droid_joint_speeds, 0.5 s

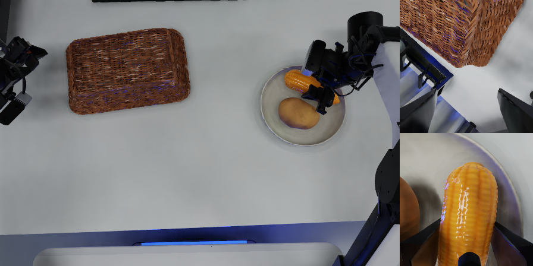R joints -5 123 94 -57 -21 -72, 426 -284 23, 8 34 -94, 92 -39 -7, 43. L joints 9 98 74 -28 25 150, 449 299 139, 59 -32 -74, -32 75 -58, 62. Camera 130 -33 788, 24 0 -97, -2 -100 -1

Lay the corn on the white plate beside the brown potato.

[-0.02, -0.03, 0.04, -0.08, 0.00, -0.02, 0.37, 0.00, 0.00, 0.00, 0.00, 0.00, 0.00, 0.32]
